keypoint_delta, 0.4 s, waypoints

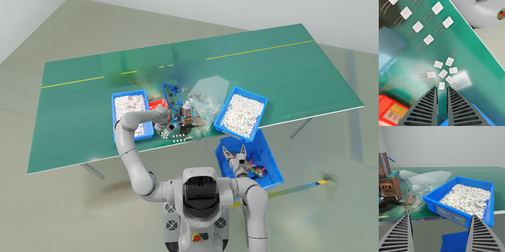R 277 1245 534, -6 38 92, 100 -2 7, 119. L -225 1401 726, -18 98 10, -51 0 -86, 19. Camera 1417, 0 87 48, 100 1 0

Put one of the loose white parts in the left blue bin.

R500500500504500500496500500 L500500500504500505497500494
